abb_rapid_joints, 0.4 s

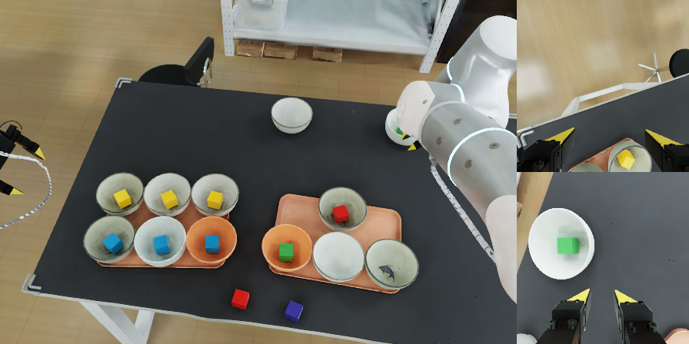R joints 37 -60 -48 73 4 34 64, 823 -303 99, 21 13 -97, -84 -49 -24, 24. L joints -45 -21 74 99 11 42 -51, 562 553 174, 25 -7 -97, 93 -25 26, 84. Camera 89 -15 940, 57 7 -82, 13 -99 0
T_ROB_R: MoveAbsJ [37.4,-59.6,-48.1,73.2,4.4,34.2,64.1], vmax, fine, tool0;
T_ROB_R: g_MoveTo 24.2;
T_ROB_L: MoveAbsJ [-44.6,-21.1,74.1,99.2,10.7,42.5,-51.2], vmax, fine, tool0;
T_ROB_L: g_MoveTo 83.8;

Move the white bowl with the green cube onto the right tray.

T_ROB_R: MoveAbsJ [28.9,-62.4,-45.9,59.4,3.8,28.3,61.9], vmax, fine, tool0;
T_ROB_R: g_MoveTo 24.6;
T_ROB_L: g_MoveTo 84.2;
